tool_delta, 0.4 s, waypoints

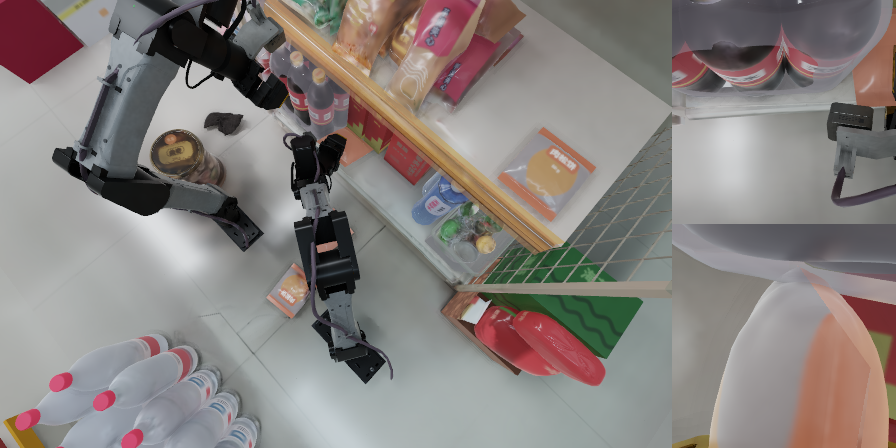R 17 768 408, 50 46 73, 23 -89 40, 39. L -148 504 421, 36 87 35, 69 1 -73, 94. Camera 939, 1 98 22, 100 -1 0

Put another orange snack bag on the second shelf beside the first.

R496541465499498499492 L500500500500500500500
